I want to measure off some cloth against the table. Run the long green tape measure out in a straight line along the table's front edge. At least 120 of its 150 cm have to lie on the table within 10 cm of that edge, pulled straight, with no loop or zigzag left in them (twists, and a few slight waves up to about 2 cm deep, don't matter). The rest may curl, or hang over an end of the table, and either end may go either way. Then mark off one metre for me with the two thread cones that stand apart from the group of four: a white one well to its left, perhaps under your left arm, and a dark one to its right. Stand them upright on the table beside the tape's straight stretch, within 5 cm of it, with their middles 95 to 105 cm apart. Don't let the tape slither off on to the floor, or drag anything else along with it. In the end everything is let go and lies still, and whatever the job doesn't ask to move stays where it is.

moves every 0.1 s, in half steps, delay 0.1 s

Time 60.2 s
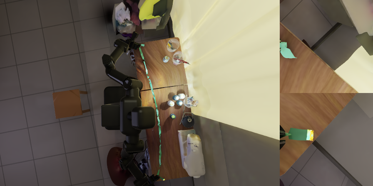C588 R550993048564576490448534422007e474918119 L503993386557580518570463439006e439900315

hold
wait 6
R502500496 L500500504
R502500490 L500500506
R502500488 L500500508
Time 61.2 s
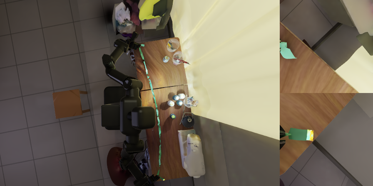C588 R550994047564576490448534422007e475918118 L503994386557580518570463439006e439900315

R502500488 L500500508
R504500490 L500500508
R504500488 L500500510
R504500492 L500500506
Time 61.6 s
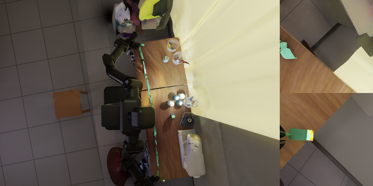C588 R550994045564576490448534422007e476917117 L503994387557580518570463439006e440900316

R502498496 L500498504
hold
hold
hold
